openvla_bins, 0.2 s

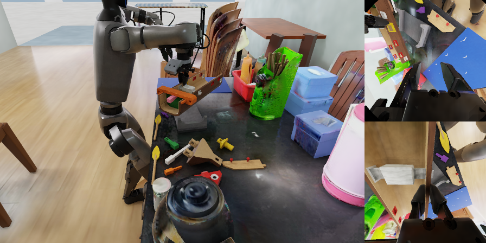R 4 -152 916, -1 84 54, -83 -31 47, 8. L -65 -309 1109, 35 94 1, -46 16 88, 40. Camera 519, 0 -84 -54

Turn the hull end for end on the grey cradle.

124 132 126 128 104 112 0 128 128 128 128 128 128 126
